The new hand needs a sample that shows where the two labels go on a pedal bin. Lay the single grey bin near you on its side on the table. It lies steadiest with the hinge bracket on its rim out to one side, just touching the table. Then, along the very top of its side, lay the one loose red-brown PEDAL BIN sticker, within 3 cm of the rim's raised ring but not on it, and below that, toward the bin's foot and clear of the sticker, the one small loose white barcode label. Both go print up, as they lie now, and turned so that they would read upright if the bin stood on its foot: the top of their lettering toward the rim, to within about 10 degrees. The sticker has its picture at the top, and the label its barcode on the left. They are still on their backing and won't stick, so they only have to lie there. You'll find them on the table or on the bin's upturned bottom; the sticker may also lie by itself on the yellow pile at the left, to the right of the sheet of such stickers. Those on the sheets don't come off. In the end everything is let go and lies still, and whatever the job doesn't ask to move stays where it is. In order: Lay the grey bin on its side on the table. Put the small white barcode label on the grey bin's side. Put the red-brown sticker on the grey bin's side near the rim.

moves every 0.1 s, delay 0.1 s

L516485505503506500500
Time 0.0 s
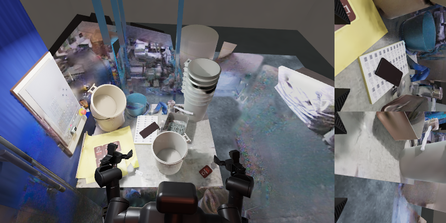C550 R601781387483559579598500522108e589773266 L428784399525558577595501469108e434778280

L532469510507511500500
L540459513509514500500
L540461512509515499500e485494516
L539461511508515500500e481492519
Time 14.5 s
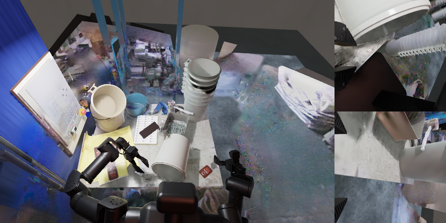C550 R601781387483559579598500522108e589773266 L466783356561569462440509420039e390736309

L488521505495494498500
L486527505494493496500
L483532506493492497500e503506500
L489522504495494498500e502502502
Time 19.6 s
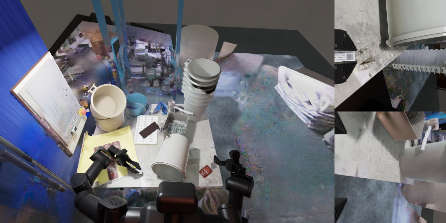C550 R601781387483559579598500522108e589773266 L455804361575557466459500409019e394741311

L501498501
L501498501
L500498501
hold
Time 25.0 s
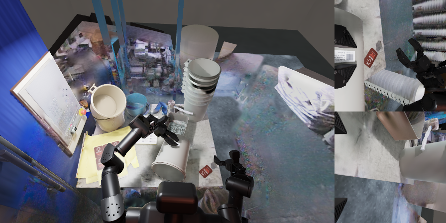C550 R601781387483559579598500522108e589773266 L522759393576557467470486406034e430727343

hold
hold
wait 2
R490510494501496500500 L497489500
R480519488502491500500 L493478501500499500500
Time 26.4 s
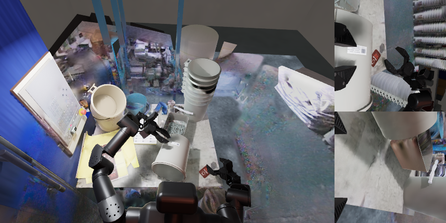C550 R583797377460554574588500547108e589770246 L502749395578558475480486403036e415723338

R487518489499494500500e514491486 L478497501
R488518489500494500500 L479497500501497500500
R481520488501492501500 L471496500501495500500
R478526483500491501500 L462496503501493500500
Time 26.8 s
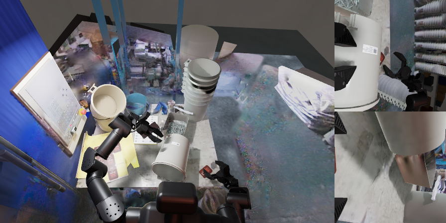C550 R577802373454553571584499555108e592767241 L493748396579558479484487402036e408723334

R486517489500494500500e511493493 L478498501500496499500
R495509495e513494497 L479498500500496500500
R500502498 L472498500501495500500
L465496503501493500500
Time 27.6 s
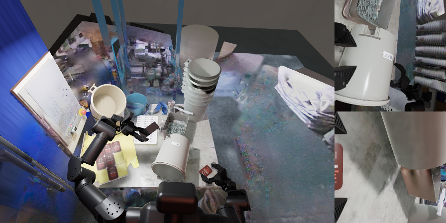C550 R573808370449553568580500560108e594765239 L471747397581559491498488401036e395721324

Re508497500 L486498500500498500500
L489499500500498500500
L491499500500498500500
L493499500
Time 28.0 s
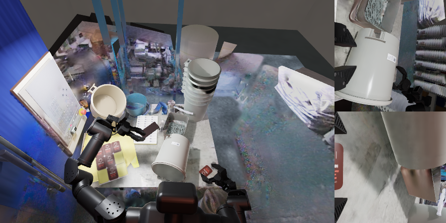C550 R573808370449553568580500561108e596764239 L465746398581559494502488401036e393721321

L493499500501498499500
L492499500
L492499500
L496499500
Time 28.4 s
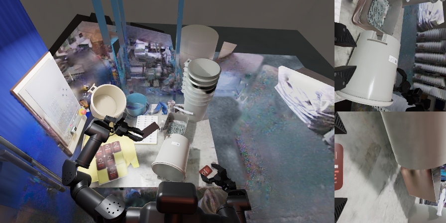C550 R573808370449553568580500560108e596764239 L463746398581558496503489401036e392721320

L497499500
L499499500
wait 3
R499503501
R499506501
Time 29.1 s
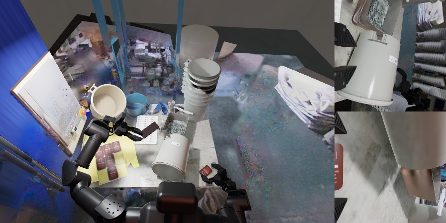C550 R573808370449553568580500560108e596764239 L462746398581558496504489401036e391721320

R500506501
R500506502500501500500
R500506502
R499505501
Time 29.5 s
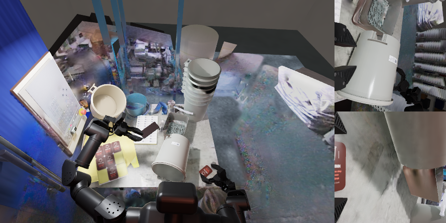C550 R573811370449553568580500560108e596765239 L462746398581558496504489401036e391721320

R500505502
R499506502500501501500
R499506501
R500506501e504498500
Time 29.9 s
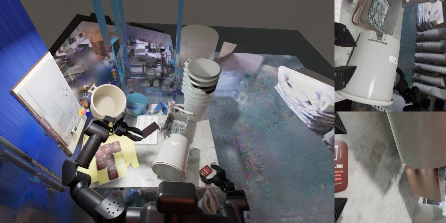C550 R573813370449553568580500560108e595765239 L462746398581558496504489401036e391721320

R500506501e505498501
R500507500
R500507499
R500508499
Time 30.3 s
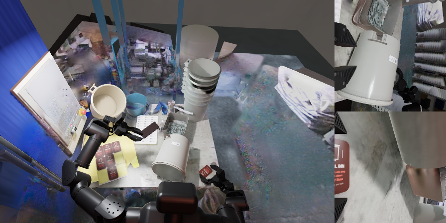C550 R572815371449552569580500560108e596765240 L462746398581558496504489401036e391721320

R500500500500500500500
R500500500
hold
hold
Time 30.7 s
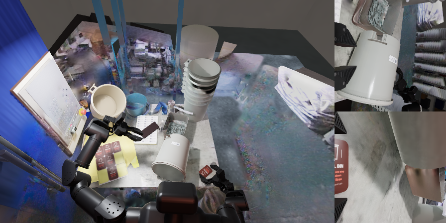C550 R572815371449552569580500560108e596765240 L462746398581558496504489401036e391721320

R500500500500500500490
R500500500500500500490
R501501500500500500482
R501502499500500500485
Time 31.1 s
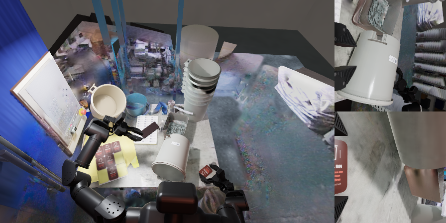C550 R572814371448551569580500560100e596765240 L462746398581558496504489401036e391721320

R502504499499501500489
R503505498499501499494
R503506498
R503506498
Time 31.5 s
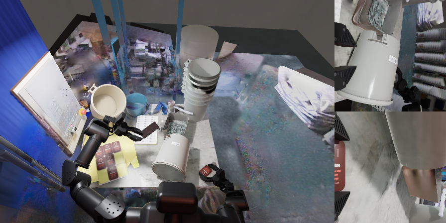C550 R572813372448550569580499560091e596765240 L462746398581558496504489401036e391721320

R502506498
R502502497
R502498497
R502487498
R501475500
R500478502
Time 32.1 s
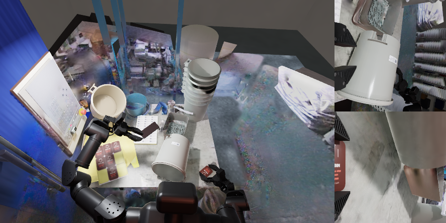C550 R572811371449552569581500559091e596764239 L462746398581558496504489401036e391721320

R500490501
R500498500
R500497501
R500497501
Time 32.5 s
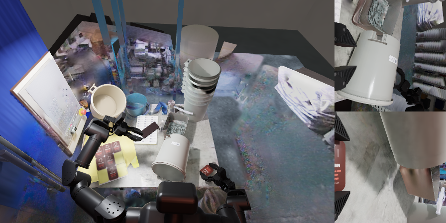C550 R572808371449552569580500559091e597764239 L462746398581558496504489401036e391721320

R500497501
R500497501
R500498501
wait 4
R493479500499496501495
R485458500499493502506
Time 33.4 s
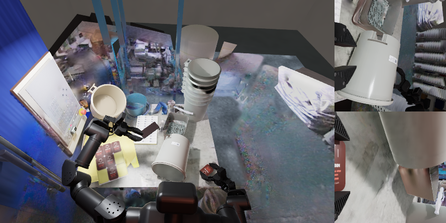C550 R571805370447552567579502561091e599764240 L462746398581558496504489401036e391721320

R484444504501492502500
R483446503501492502500
R484446504501492501500
R484446503501492501500
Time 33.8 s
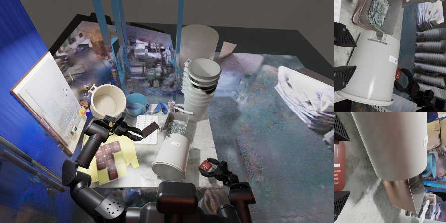C550 R563784371438550560571505570091e604763247 L462746398581558496504489401036e391721320

R484445504501492502500
R484445504501492502500
R481446504501492501500
R478447504501492501500
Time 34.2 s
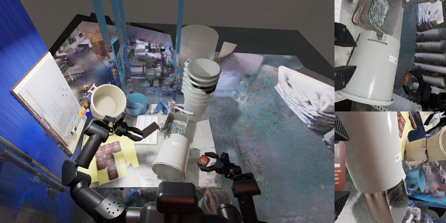C550 R556763371429549551562508578091e610762262 L462746398581558496504489401036e391721320

R468455505501490502500
R460462505501489503500
R459477504500490502500
R462488505500492502500
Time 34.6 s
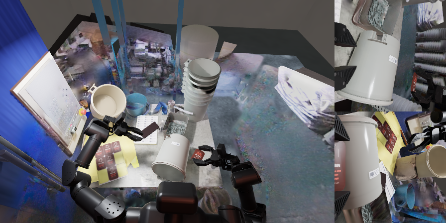C550 R542748372422546541550509586091e611760281 L462746398581558496504489401036e391721320

R462495503499492502500
R462498502499493502500
R462500502499493502500
R462502502498493502500
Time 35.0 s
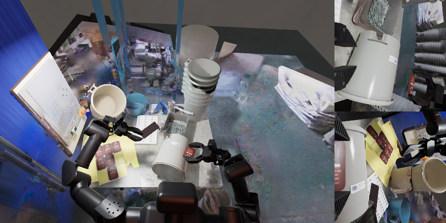C550 R529747373417545533542511590091e607760291 L462746398581558496504489401036e391721320

R463504503498494501500
R463505502499494501500e490498517
R466506501499495501500e492498513
R478505501499497501500
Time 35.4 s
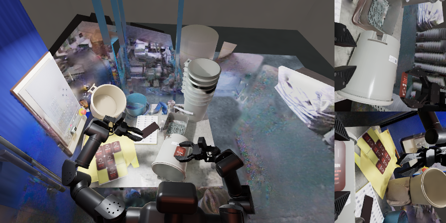C550 R515748374414544526534513593091e602760298 L462746398581558496504489401036e391721320

R482506500499497501500
R484509501
R485510501
R488508500
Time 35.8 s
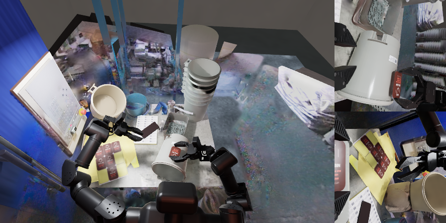C550 R507751375413543523531514594091e600760300 L462746398581558496504489401036e391721320

R490506500499499500500e501498502
R492505500e503497502
R497507501
R499509500
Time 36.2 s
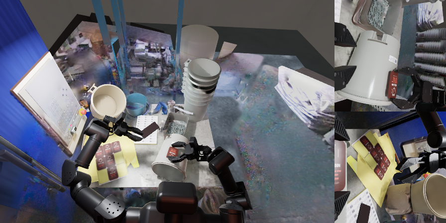C550 R504752375412543522530514594091e600760300 L462746398581558496504489401036e391721320

R500511499
R500510499
R500507499
R500504499
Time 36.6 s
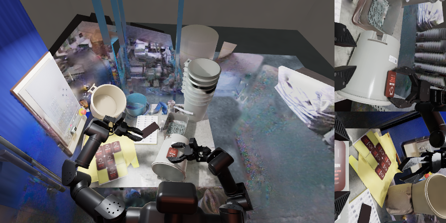C550 R504754375412543522531514594091e600760299 L462746398581558496504489401036e391721320

R500503499
R499503500
R499502500
R500502499
hold
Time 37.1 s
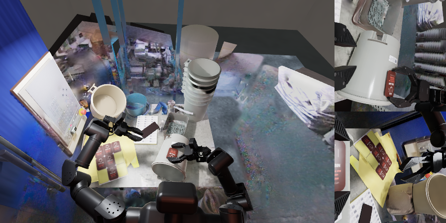C550 R504755375412543522531514594091e600760299 L462746398581558496504489401036e391721320

hold
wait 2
R500500500500499500514
R500500500500499500513
R500500501500500500510
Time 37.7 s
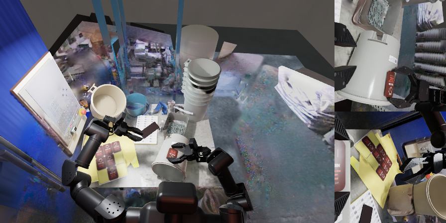C550 R504755374412543521530515594096e600760299 L462746398581558496504489401036e391721320

hold
hold
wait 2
R503486500
R506472500
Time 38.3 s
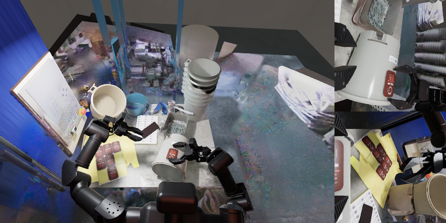C550 R504755374412544520530516594103e601759300 L462746398581558496504489401036e391721320

R519471501
R530480500
R534490501
R534493500
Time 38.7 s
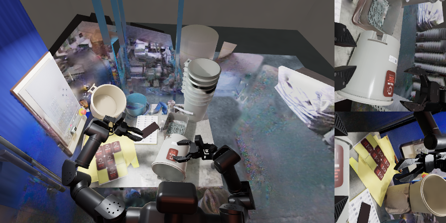C550 R512746374412543520529515594103e604756301 L462746398581558496504489401036e391721320

R535495499e528488483
R533496500e526488483
R523499501
R517499500
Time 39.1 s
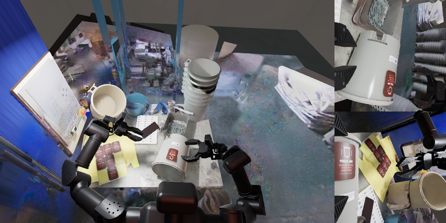C550 R525744374412543521530515594103e614752296 L462746398581558496504489401036e391721320

R517499499
R518498500
R515499500
R511499500
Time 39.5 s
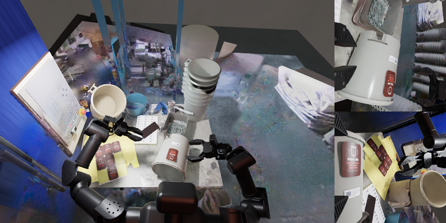C550 R531743373412543521530515594103e617750293 L462746398581558496504489401036e391721320

R509500500
R509499500
R509499500
R509499500
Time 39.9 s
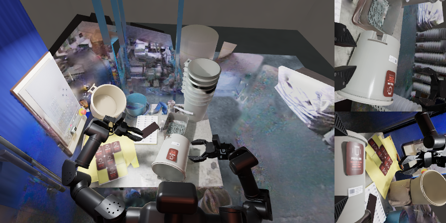C550 R535743373412543521530515594103e619749291 L462746398581558496504489401036e391721320

R507500500
R504500501
hold
hold
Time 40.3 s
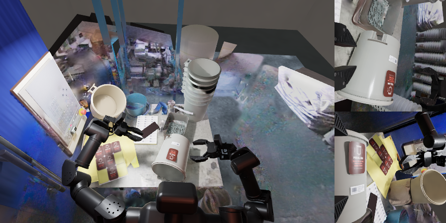C550 R536743373412543521530515594103e620749290 L462746398581558496504489401036e391721320

hold
hold
hold
hold
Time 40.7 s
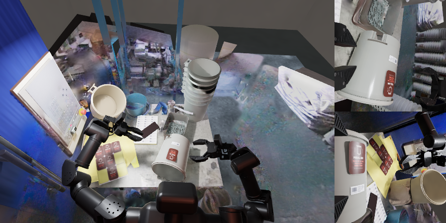C550 R536743373412543521530515594103e620749290 L462746398581558496504489401036e391721320

hold
hold
hold
hold
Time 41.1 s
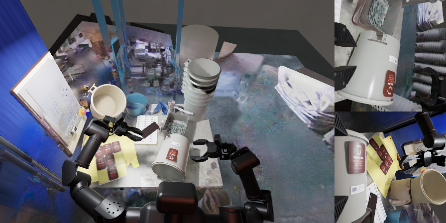C550 R536743373412543521530515594103e620749290 L462746398581558496504489401036e391721320

hold
hold
hold
hold
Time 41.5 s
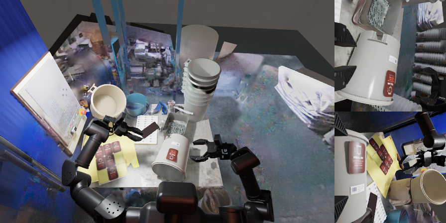C550 R536743373412543521530515594103e620749290 L462746398581558496504489401036e391721320

done
